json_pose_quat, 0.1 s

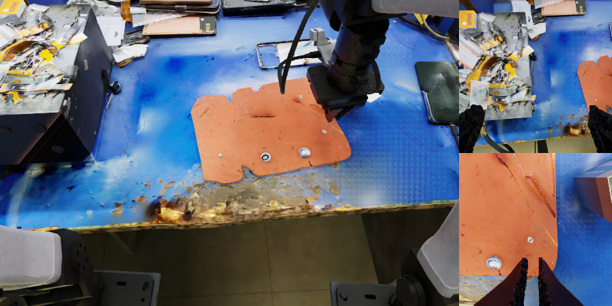R 309 -143 58, 3 0 -100, 23 -97 0, 13. L 275 273 318, 49 -1 -87, 0 -100 1, 94. Camera -82 -3 545, 53 6 -85, 6 -100 -3
{"right": {"position": [0.309, -0.143, 0.058], "rotation": [0.000, -0.993, -0.116, -0.013], "gripper": 0.013}, "left": {"position": [0.275, 0.273, 0.318], "rotation": [0.006, 0.967, 0.004, 0.256], "gripper": 0.094}}

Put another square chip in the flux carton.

{"right": {"position": [0.306, -0.139, 0.042], "rotation": [-0.001, -0.994, -0.108, 0.002], "gripper": 0.012}}
